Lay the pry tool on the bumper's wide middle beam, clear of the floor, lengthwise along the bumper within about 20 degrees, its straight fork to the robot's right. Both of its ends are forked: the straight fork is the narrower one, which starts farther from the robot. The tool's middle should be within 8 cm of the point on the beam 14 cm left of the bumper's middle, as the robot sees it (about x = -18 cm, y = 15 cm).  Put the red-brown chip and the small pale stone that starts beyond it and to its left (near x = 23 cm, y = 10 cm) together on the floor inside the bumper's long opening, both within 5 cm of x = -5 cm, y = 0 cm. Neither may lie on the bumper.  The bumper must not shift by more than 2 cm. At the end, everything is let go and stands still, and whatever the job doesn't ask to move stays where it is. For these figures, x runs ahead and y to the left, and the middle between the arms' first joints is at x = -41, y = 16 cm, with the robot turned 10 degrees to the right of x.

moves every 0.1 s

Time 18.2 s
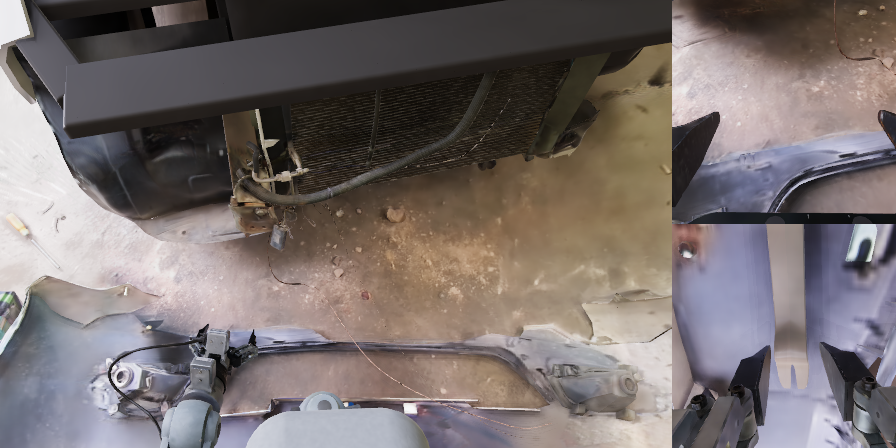C562 R483859292485599499519502402035e564775237 L443815348506557582600503491101e428762197

R504467514502495497500
R510459525504490495500
R518468540508483492500e520495553
R526481545509477490500e537482585
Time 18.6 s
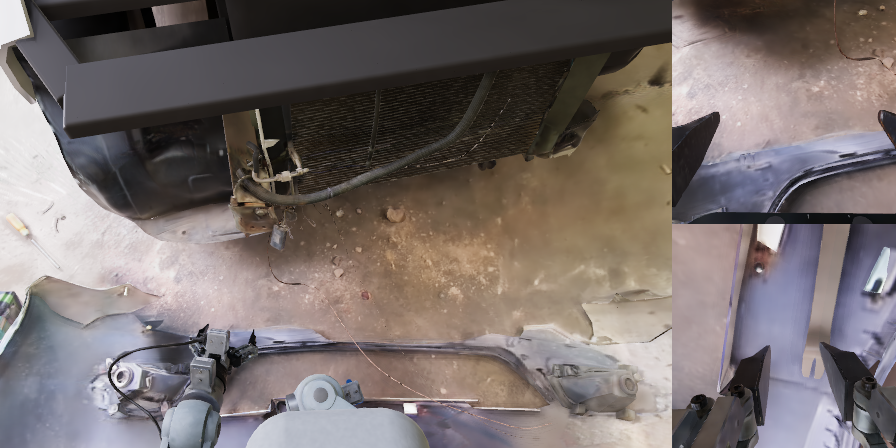C562 R488847302493600503537505407035e569773252 L443815348506557582600503491101e428762197

R531488548509474488500
R534489553511474486500
R528492550511475487500
R525495549511475488500
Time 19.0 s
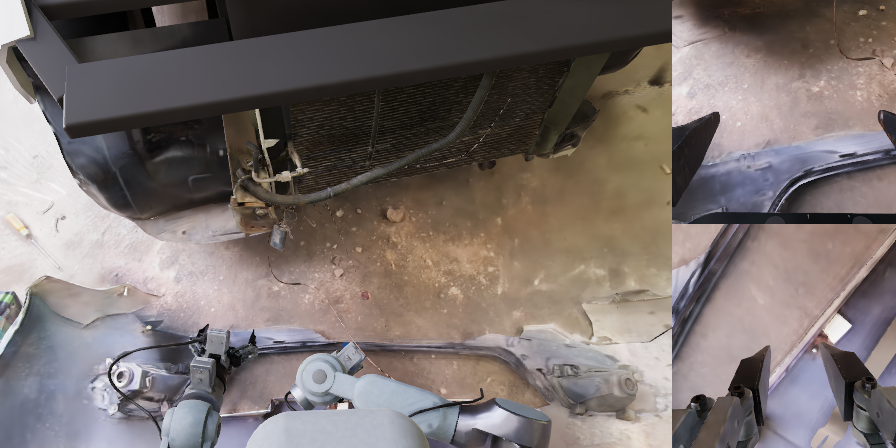C562 R500843322506598518569508428035e580763280 L443815348506557582600503491101e428762197

R520499553512475489500
R516501556513476490500e509480529
R510505557514477492500e507482525
R507508560515476492500
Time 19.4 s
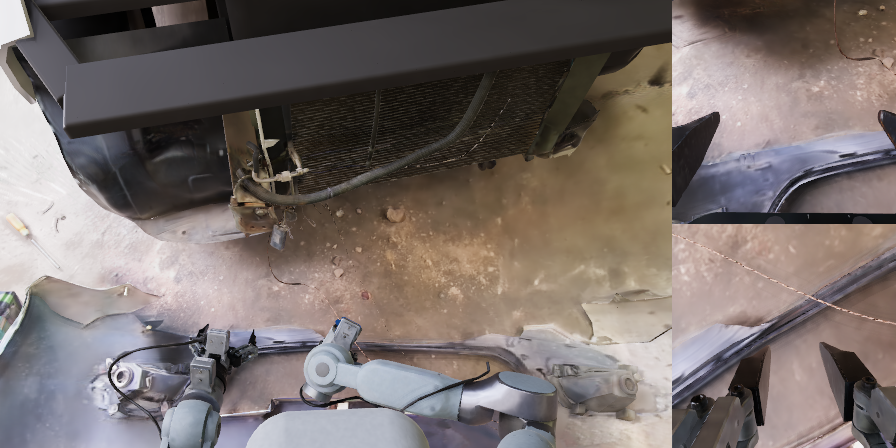C562 R504844346507592540591510459035e582756290 L443815348506557582600503491101e428762197

R504511560515476493500
R504512561515476493500
R506512561515477493505
R506512561515477493505e499494508
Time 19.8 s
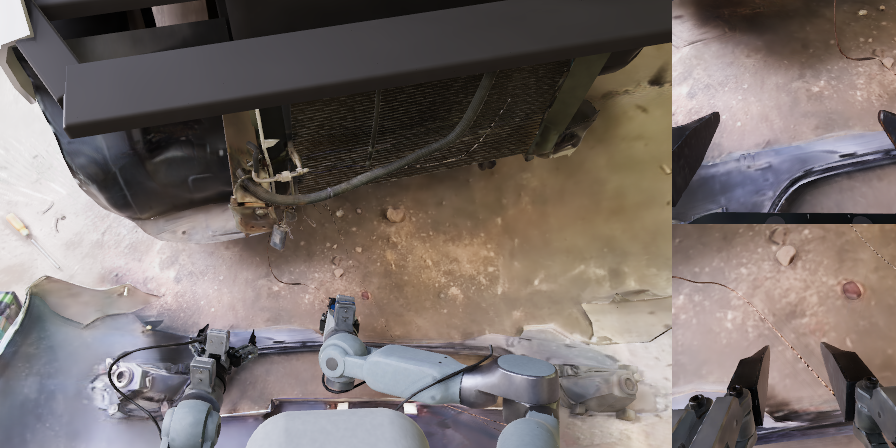C562 R502847371495580560600508497038e582752296 L443815348506557582600503491101e428762197

R506516562514479493500e493497507
R506521560512482494500
R505528554507490495500
R507535547502498497500
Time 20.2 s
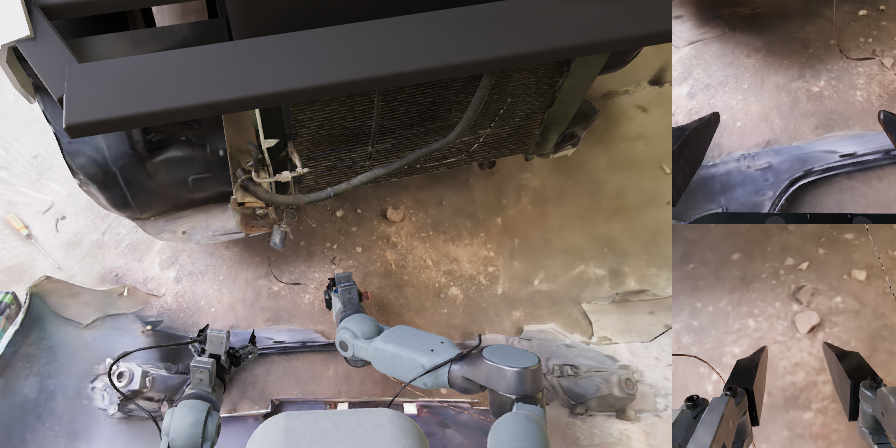C562 R500856393485572568598502519040e576751299 L443815348506557582600503491101e428762197

R507530535
R510522526
R509510515
R506502507
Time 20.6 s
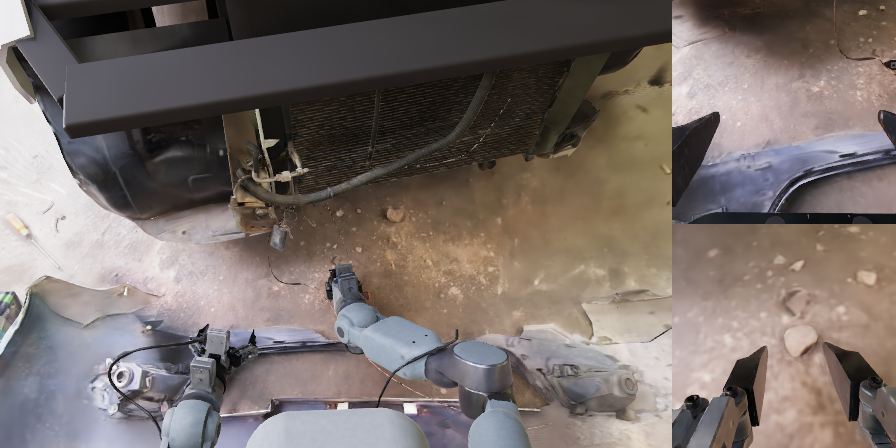C562 R502864400487572568598500519040e565753301 L443815348506557582600503491101e428762197

R501499503
R499498502
R500499501
R500499501
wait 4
R500504503
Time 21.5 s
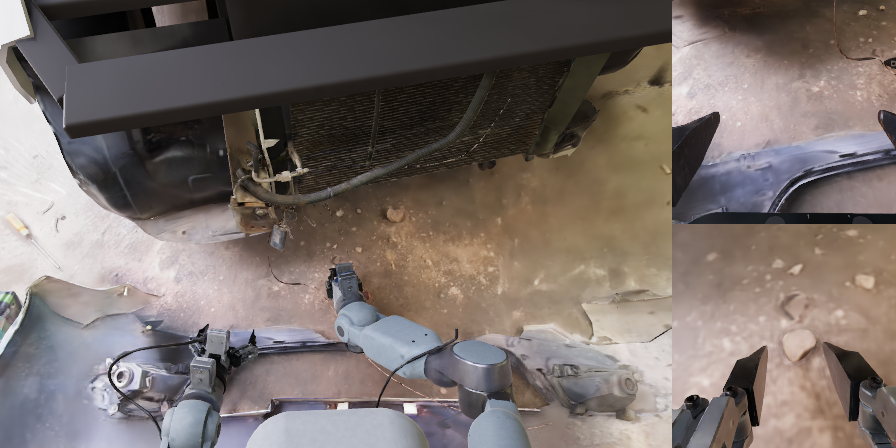C562 R502864401487572569598500518040e564753301 L443815348506557582600503491101e428762197

R500508507
R502510508
R504511508
R505509507
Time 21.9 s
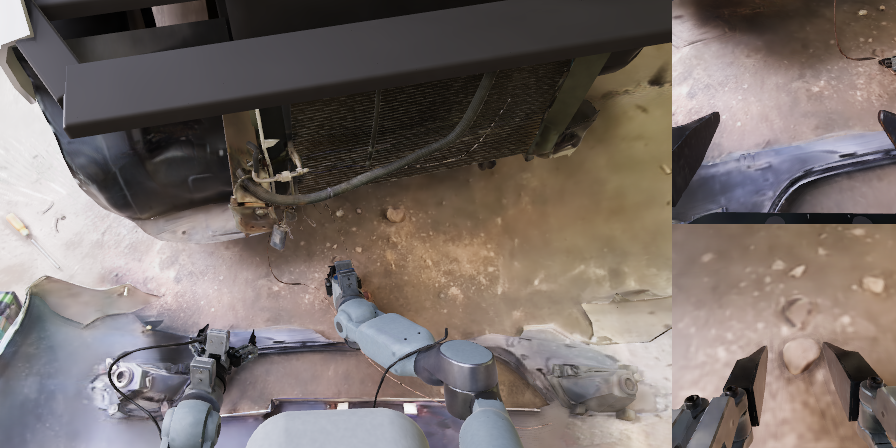C562 R501867405486571569598501519040e558753301 L443815348506557582600503491101e428762197

R504508504
R503505502500501499460
R502503500500500499460
R500502499500500500471
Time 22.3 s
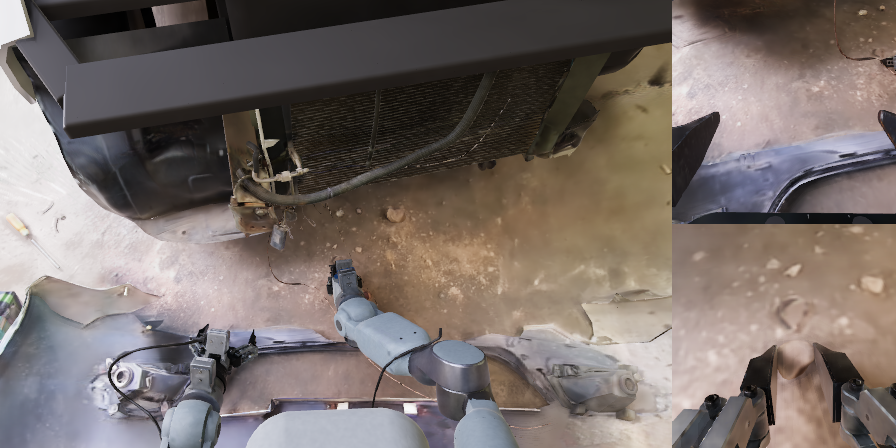C562 R502868406487571569598500518026e555753301 L443815348506557582600503491101e428762197

R500501499500500500475
R500501499500500500475
R500501499500500500475
R500498495
R499494492
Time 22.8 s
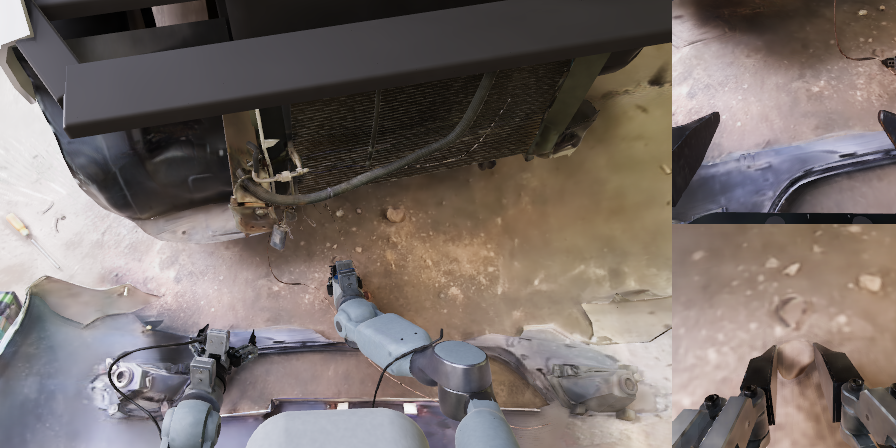C562 R502868405488571569598500518026e556754301 L443815348506557582600503491101e428762197

R498491490
R497490490
R496494493
R496498497
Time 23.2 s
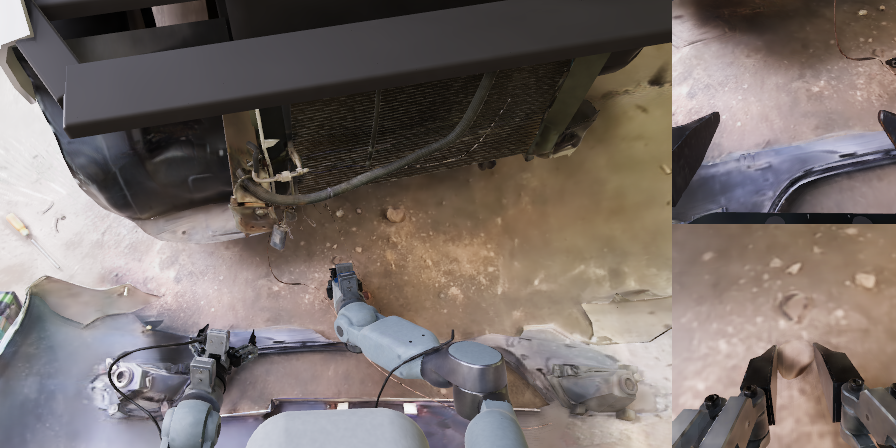C562 R502865402487571569598500518026e563753301 L443815348506557582600503491101e428762197

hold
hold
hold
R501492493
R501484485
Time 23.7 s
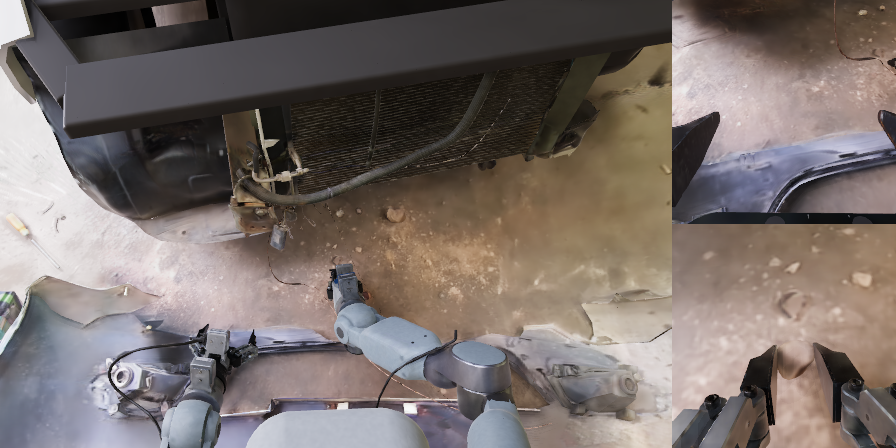C562 R503864401488571569598500517026e564753301 L443815348506557582600503491101e428762197

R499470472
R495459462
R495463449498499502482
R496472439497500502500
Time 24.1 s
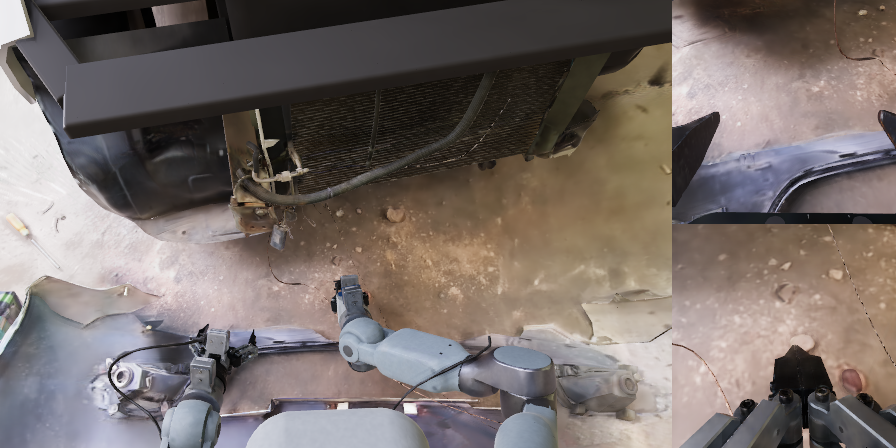C562 R506850385490572569599499516000e583750298 L443815348506557582600503491101e428762197

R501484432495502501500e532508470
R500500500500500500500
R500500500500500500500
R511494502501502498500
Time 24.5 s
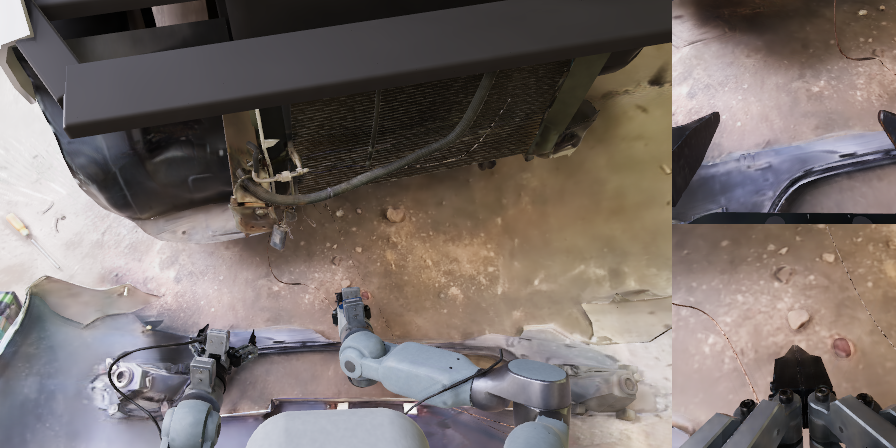C562 R508848377492573568599498514000e588751293 L443815348506557582600503491101e428762197

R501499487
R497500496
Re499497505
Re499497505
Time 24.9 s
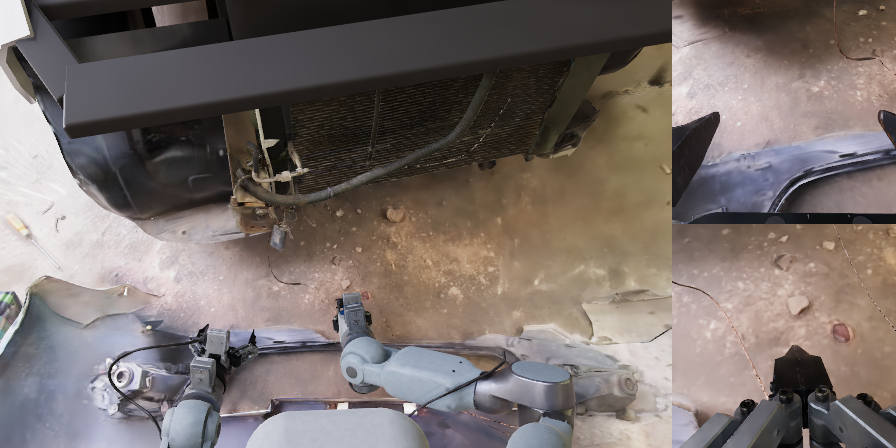C562 R508848374491574567599498515000e589751292 L443815348506557582600503491101e428762197

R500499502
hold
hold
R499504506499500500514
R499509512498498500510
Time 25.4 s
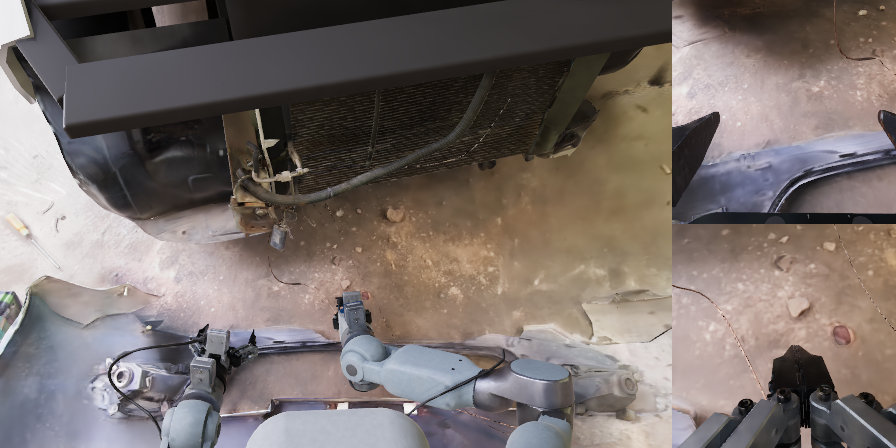C562 R507849376490574566599499516005e588751294 L443815348506557582600503491101e428762197

R499517522497496500529
R501523530496496500523
R503526533496497500526
R505527533497498499515
